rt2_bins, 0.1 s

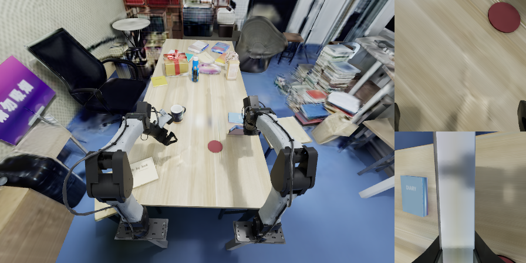R 446 -246 169, 48 -24 -84, -87 1 -50, 18. L 386 170 163, 37 -52 -77, -68 -72 16, 97. Camera -113 34 802, 64 -1 -77, 2 -100 3

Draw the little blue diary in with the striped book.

0 118 128 129 128 128 128 255 128 128 128 128 128 128 1
